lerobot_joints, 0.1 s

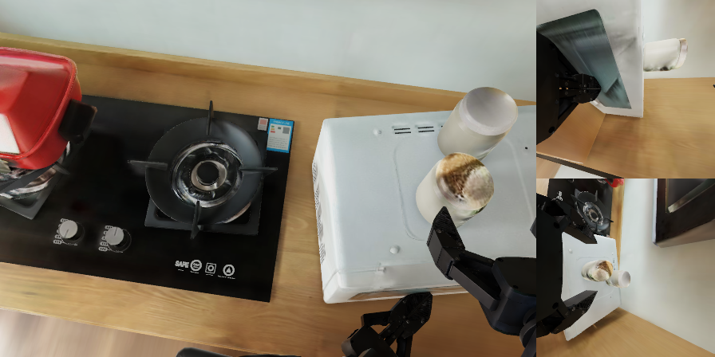R joints 7 -50 -25 -155 -124 60 -73, 371 -221 385, 79 14 -60, 16 -99 -1, 103. L joints -8 4 -76 -74 8 -12 37, 303 -246 108, 79 -59 -16, -60 -80 -1, 0. Camera 158 -10 890, 36 8 -93, 23 -97 0
{"right_j1.pos": 6.7, "right_j2.pos": -49.7, "right_j3.pos": -25.1, "right_j4.pos": -154.7, "right_j5.pos": -124.0, "right_j6.pos": 59.9, "right_j7.pos": -72.5, "right_grip.pos": 100, "left_j1.pos": -8.1, "left_j2.pos": 3.9, "left_j3.pos": -76.1, "left_j4.pos": -74.2, "left_j5.pos": 8.3, "left_j6.pos": -12.1, "left_j7.pos": 37.1, "left_grip.pos": 0}

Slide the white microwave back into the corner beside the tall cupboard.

{"right_j1.pos": 6.7, "right_j2.pos": -49.7, "right_j3.pos": -25.1, "right_j4.pos": -154.7, "right_j5.pos": -124.0, "right_j6.pos": 59.9, "right_j7.pos": -72.5, "right_grip.pos": 100, "left_j1.pos": -10.9, "left_j2.pos": 4.9, "left_j3.pos": -75.0, "left_j4.pos": -74.7, "left_j5.pos": 10.6, "left_j6.pos": -12.3, "left_j7.pos": 37.6, "left_grip.pos": 0}
